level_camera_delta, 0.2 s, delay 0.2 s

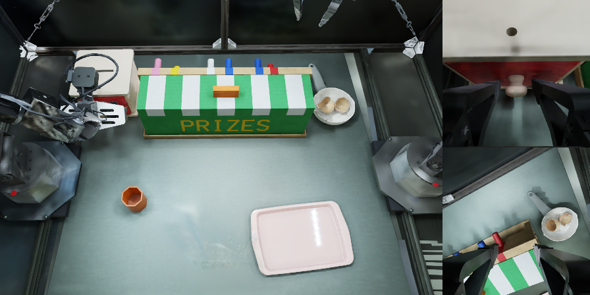R 208 528 592, -1 100 1, 90 1 -43, 45. L -301 715 465, -3 71 70, 100 1 3, 37. Camera 770, 0 90 44, 100 -1 0

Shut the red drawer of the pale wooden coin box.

R500500500500500500499 L507469458498501498499
